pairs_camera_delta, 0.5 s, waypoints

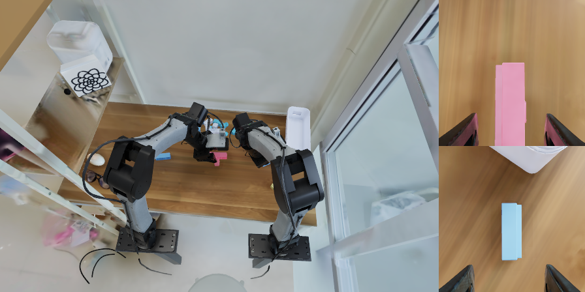R 170 40 975, 40 29 87, 43 78 -45, 53. L -20 32 974, 50 44 74, -4 87 -50, 53. Camera 943, -1 -50 -87

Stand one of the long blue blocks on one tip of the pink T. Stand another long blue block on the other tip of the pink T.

R: position x=+0 y=+0 z=+0 grip=+1 | L: position x=-11 y=-11 z=-19 rotation rx=-0.1 ry=-0.1 rz=+0.1 grip=+2
